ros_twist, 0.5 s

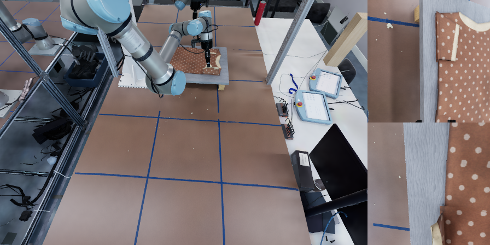R 514 -66 176, 17 -29 -94, 4 96 -29, 12. L 404 330 226, -1 -50 -86, -2 -86 50, 36. Camera 418 -1121 1002, -4 57 -82, 100 7 0

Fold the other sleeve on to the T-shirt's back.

right_twist: {linear: {x: 0.001, y: 0.021, z: -0.009}, angular: {x: -0.06, y: 0.02, z: 0.04}}
right_gripper: {position: 0.000}
left_twist: {linear: {x: 0.000, y: 0.000, z: 0.000}, angular: {x: 0.00, y: 0.00, z: 0.00}}
left_gripper: {position: 0.037}
